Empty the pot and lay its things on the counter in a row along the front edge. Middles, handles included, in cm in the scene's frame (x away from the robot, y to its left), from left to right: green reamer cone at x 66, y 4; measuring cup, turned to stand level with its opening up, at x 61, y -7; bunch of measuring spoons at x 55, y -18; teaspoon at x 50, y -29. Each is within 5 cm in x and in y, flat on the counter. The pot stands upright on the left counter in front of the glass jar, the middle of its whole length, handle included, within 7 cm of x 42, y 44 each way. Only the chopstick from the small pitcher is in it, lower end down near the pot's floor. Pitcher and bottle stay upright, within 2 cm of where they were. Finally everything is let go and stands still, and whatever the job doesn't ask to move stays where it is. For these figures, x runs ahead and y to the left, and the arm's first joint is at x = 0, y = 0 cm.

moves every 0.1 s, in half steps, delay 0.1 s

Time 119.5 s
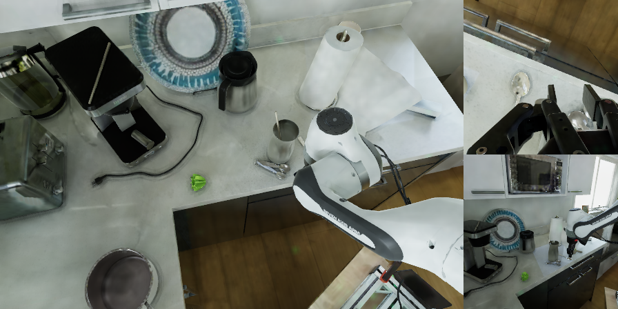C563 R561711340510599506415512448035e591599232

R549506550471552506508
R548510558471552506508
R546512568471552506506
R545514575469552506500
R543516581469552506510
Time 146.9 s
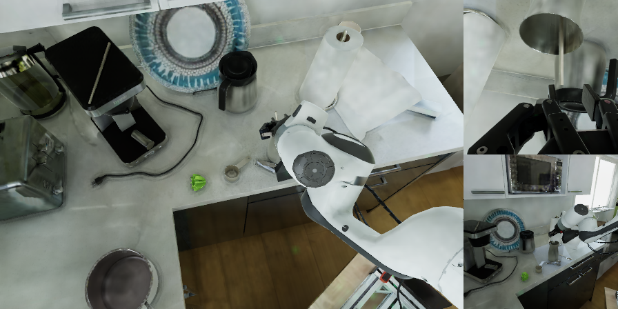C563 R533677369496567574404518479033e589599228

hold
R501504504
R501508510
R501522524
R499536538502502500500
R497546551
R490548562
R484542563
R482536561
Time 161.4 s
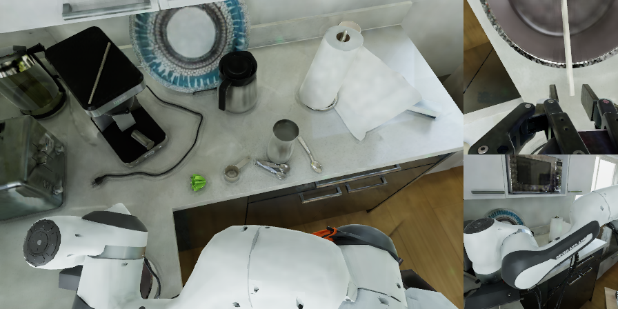C563 R430701291502598521401499514036e545617252

R524390499497498496520
R525406494495496497518
R523428489493496495510
R518460487493496495500
R514482486493496495500
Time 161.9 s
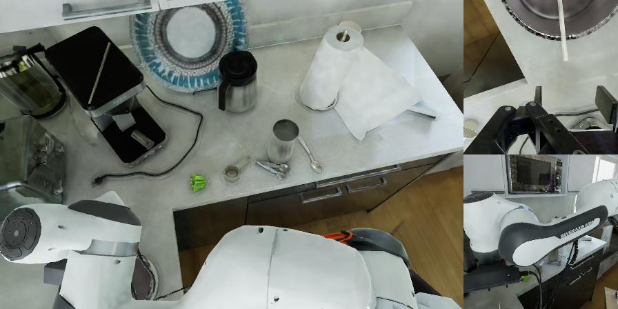C563 R432685292501597523401498515060e547615250

R512494486493496495500
R512496486493496495500
R512496486493496495500
R512496486494496497500
R509494489495498497500
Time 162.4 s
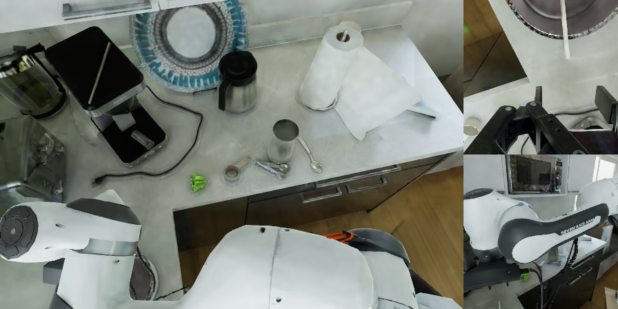C563 R432684292502598522401499514059e547615250

R507494493
R506494497
R504496497
hold
hold
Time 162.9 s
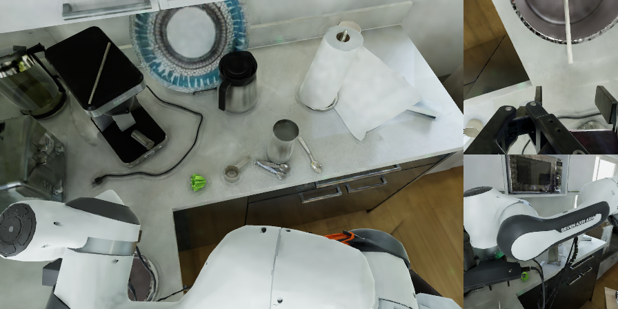C563 R433683290503598520401501513059e547615250

hold
hold
hold
hold
hold
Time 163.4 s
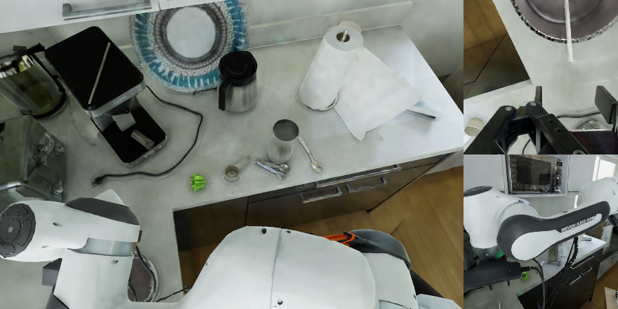C563 R433683291503598520401501514059e547615249

hold
hold
hold
hold
hold
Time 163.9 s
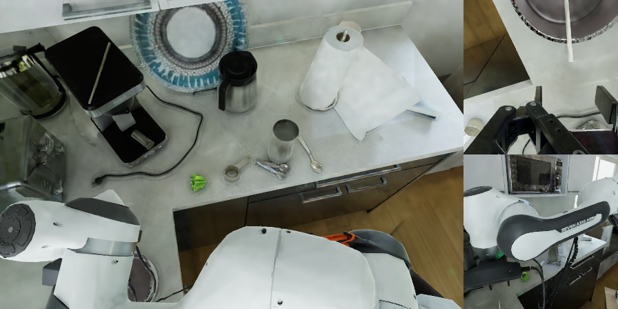C563 R433683291503598520401501514059e547615249

hold
hold
hold
hold
hold
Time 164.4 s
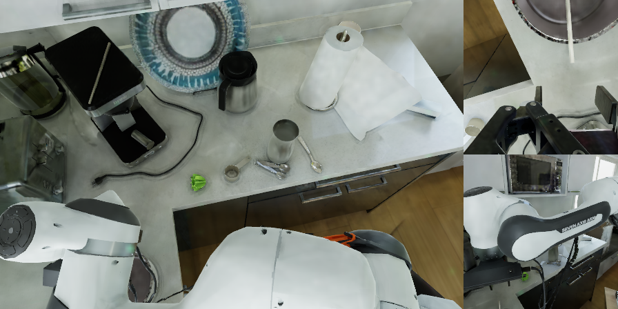C563 R434683291504598520401501514059e547615249

done
